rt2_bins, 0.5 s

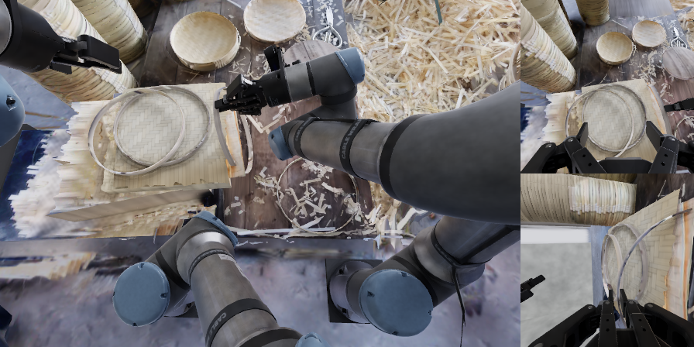R 422 120 328, -13 95 -30, 3 -29 -96, 14. L 375 308 496, 48 -2 -88, -1 -100 2, 87. Camera 68 6 821, 34 3 -94, 3 -100 -2

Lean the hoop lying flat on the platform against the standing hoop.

0 96 71 111 76 121 129 162 128 128 128 128 128 128 1
